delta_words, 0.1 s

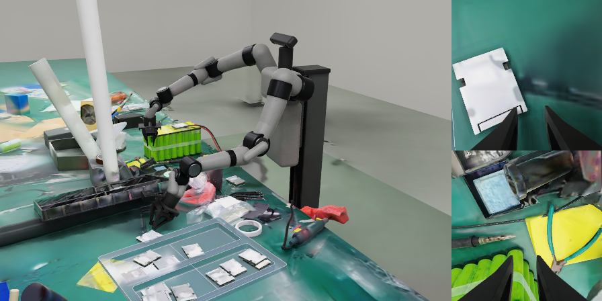R -353 698 2006, -3 100 1, -98 -3 -19, 22. L -255 798 1422, -56 81 -18, -47 -12 88, 26. Camera 828, 0 34 94, 100 0 0

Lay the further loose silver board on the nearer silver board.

R right 0 tipaway 0 open 2 L right 20 up 5 near 15 tipnear 5 ccw 5 tipright 1 open 1
